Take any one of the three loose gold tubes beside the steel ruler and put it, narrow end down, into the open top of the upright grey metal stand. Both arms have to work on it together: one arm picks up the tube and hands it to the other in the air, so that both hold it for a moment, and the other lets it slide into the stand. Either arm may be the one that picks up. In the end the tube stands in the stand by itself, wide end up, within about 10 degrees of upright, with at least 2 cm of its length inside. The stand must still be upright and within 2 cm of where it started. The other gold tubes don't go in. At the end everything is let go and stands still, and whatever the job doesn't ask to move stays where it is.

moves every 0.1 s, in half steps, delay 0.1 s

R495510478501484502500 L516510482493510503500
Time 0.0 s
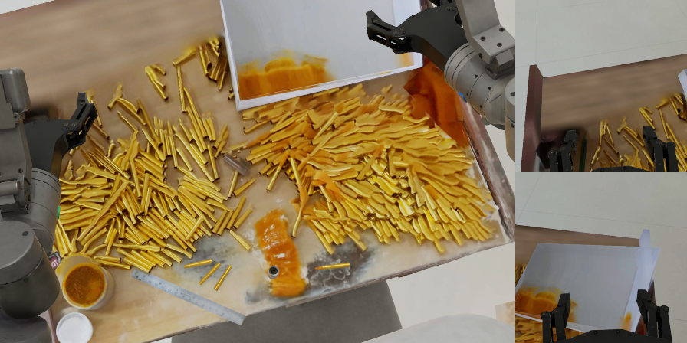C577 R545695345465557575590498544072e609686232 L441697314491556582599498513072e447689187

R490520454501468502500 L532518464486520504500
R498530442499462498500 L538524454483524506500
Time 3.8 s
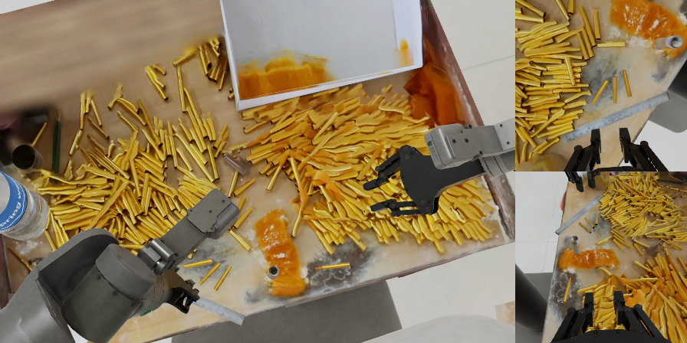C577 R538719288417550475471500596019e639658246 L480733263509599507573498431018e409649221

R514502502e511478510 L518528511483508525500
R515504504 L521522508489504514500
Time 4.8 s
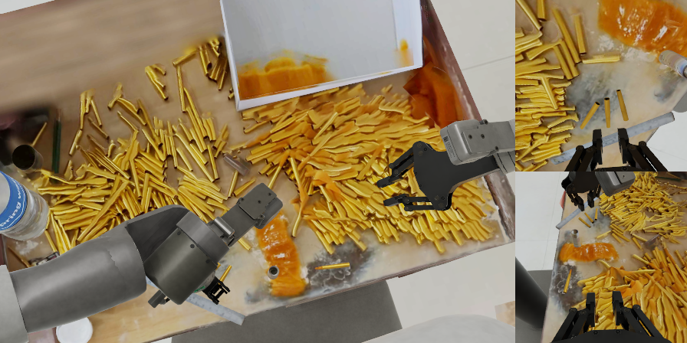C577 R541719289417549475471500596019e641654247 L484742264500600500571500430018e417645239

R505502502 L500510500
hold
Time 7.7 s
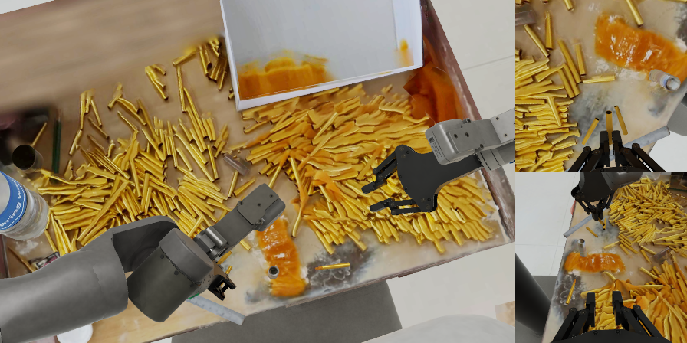C577 R534719287417544465462501592019e636660252 L490738268518597515568499426004e413637236

R453498493495484509500e464522541 L534474513523506472497
R453498493495482509500 L533476514523506472497
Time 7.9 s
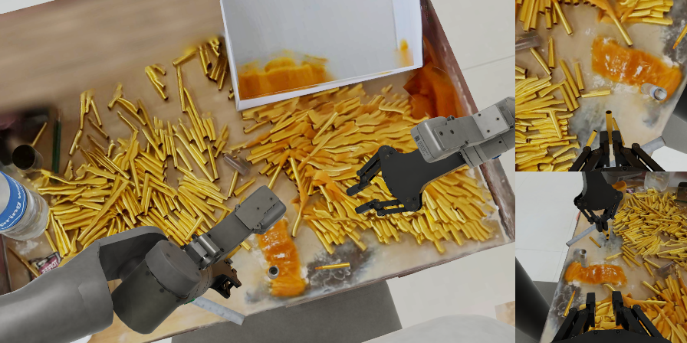C577 R530719286418541460457502590019e632663256 L494735271528593523566499425004e410636232

R450496492496484511500 L532476512521506473497
R453498493496486511500 L528478509520506476497
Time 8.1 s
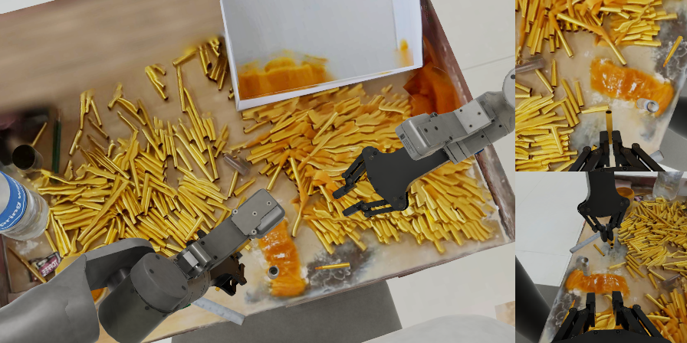C577 R525719285419537454451501587019e627666259 L497733273538588530564499423004e408636228

R462498493497488508500e469504538 L525482506517504479497
R469498494498490505500e477492541 L520486504512504483497
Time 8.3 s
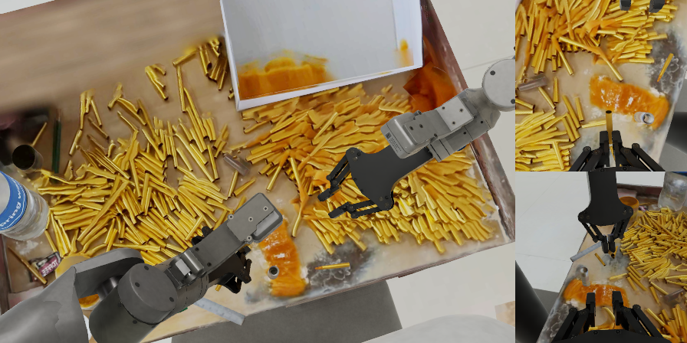C577 R521718284420533450448501585019e624668262 L500731274545582535562499422004e406636225

R486502498500492500500 L512492501505502491497
R486500498499494503500 L508494503506502493497
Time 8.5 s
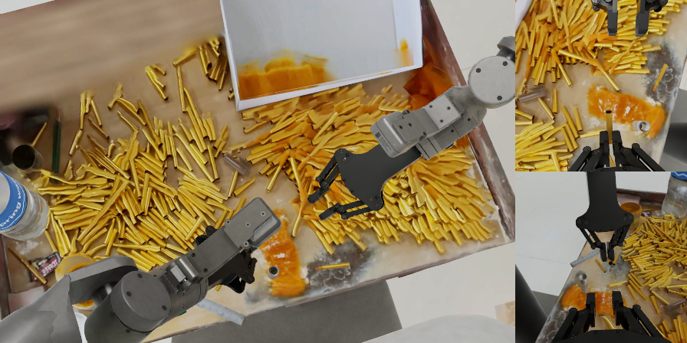C577 R519719284421533448445501584019e622667265 L502730274548580537561499421004e406636224

R485500496497494503500 L511492504507502492497
R482500495497494503500e487490525 L509494505507500492497
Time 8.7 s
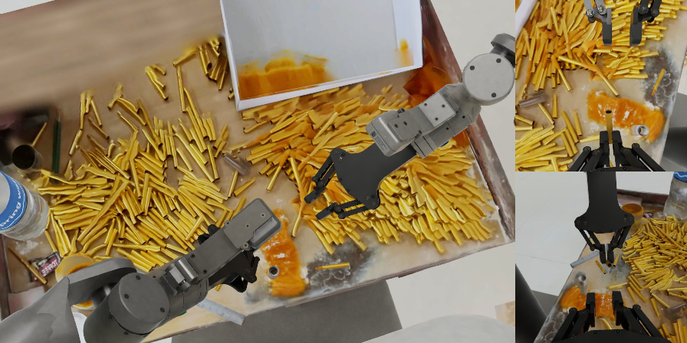C577 R518719284422532446444501583019e621667266 L503729275551577538561499421004e406636223

R483498497499494503500e490484531 L509494505507502490497
R488502499501494502500 L509494505507502490497
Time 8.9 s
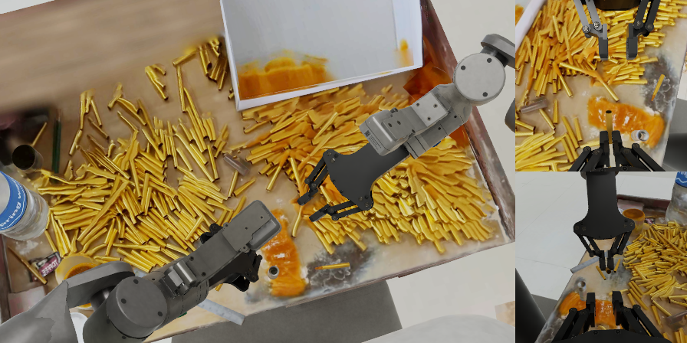C577 R516718283422531445442501582019e619667269 L504728275554574540560499420004e405636222

R486500498499496503500 L507494506507502492497
R489500496 L505498502
